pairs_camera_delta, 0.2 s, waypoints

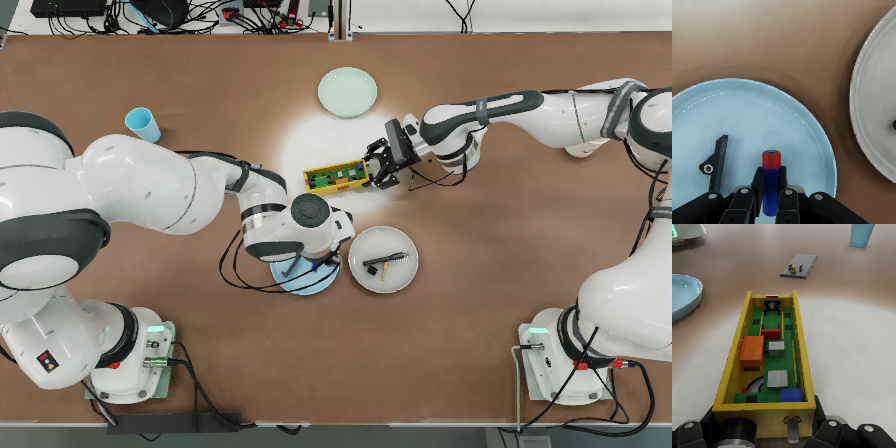R 75 -145 1161, -82 35 45, -20 -92 34, 71. L -48 96 1052, 0 34 94, 93 35 -13, 16. Camera 1055, -1 -35 -94

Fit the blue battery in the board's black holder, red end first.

R: position x=+0 y=+3 z=+9 rotation rx=-0.2 ry=+0.0 rz=+0.2 grip=-41 | L: position x=-1 y=-49 z=-21 rotation rx=+0.5 ry=+5.9 rz=+7.6 grip=-15
